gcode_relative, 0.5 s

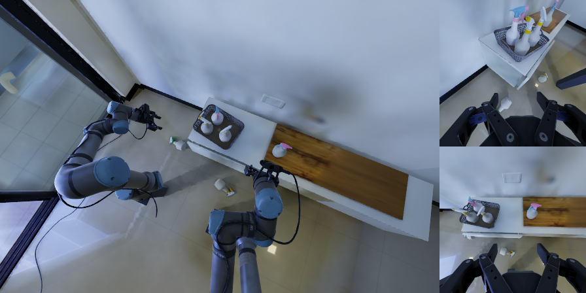R 366 -360 858, 48 2 -88, 1 -100 -2, 88. L 476 338 574, 25 -59 -77, -79 -59 19, 88. Camera 205 -219 1640, 24 10 -96, 37 -93 0

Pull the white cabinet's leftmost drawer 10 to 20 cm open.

T2 G91 G1 X-17.8 Y-63.1 Z-115.9 A-9.4 B-12.4 C-15.1 S87.6
